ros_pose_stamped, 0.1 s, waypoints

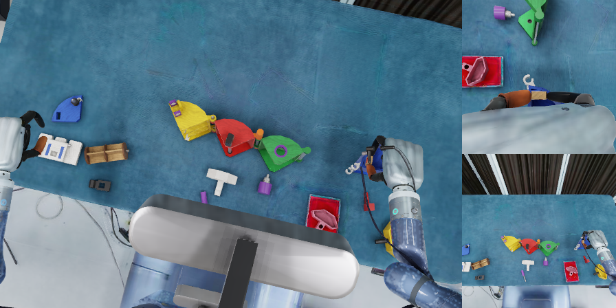R 445 -277 171, 8 39 -92, 99 4 11, 20, tips 3 102 108, -8 121 133, -13 79 74, -29 85 66, -47 88 59. L 332 440 224, 46 -38 -80, 89 23 40, 18, tips -3 103 109, 14 123 133, 23 76 92, 36 81 76, 55 87 71. Camera 216 -5 1103, 18 4 -98, 23 -97 0
right_pose: {position: {x: 0.4452, y: -0.2765, z: 0.1715}, orientation: {x: -0.670, y: -0.714, z: -0.174, w: 0.106}}
right_gripper: {position: 0.0196}
right_thumb: {thumb_x: 0.0032, thumb_y: 0.1024, thumb_z: 0.1078}
right_index: {index_x: -0.0081, index_y: 0.1208, index_z: 0.1330}
right_middle: {middle_x: -0.0129, middle_y: 0.0787, middle_z: 0.0738}
right_ring: {ring_x: -0.0289, ring_y: 0.0846, ring_z: 0.0657}
right_little: {little_x: -0.0466, little_y: 0.0877, little_z: 0.0589}
left_pose: {position: {x: 0.3319, y: 0.4401, z: 0.2241}, orientation: {x: 0.620, y: 0.719, z: 0.005, w: 0.315}}
left_gripper: {position: 0.0181}
left_thumb: {thumb_x: -0.0028, thumb_y: 0.1033, thumb_z: 0.1095}
left_index: {index_x: 0.0145, index_y: 0.1232, index_z: 0.1330}
left_middle: {middle_x: 0.0228, middle_y: 0.0760, middle_z: 0.0915}
left_ring: {ring_x: 0.0364, ring_y: 0.0814, ring_z: 0.0755}
left_little: {little_x: 0.0548, little_y: 0.0872, little_z: 0.0714}

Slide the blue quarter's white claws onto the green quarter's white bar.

right_pose: {position: {x: 0.4451, y: -0.2365, z: 0.1683}, orientation: {x: -0.553, y: -0.811, z: -0.143, w: 0.127}}
right_gripper: {position: 0.0000}
right_index: {index_x: -0.0080, index_y: 0.1203, index_z: 0.1328}
right_little: {little_x: -0.0466, little_y: 0.0877, little_z: 0.0588}
left_pose: {position: {x: 0.3314, y: 0.4411, z: 0.2242}, orientation: {x: 0.619, y: 0.720, z: 0.005, w: 0.313}}
left_gripper: {position: 0.0240}
left_thumb: {thumb_x: -0.0030, thumb_y: 0.1039, thumb_z: 0.1082}
left_index: {index_x: 0.0144, index_y: 0.1219, index_z: 0.1326}
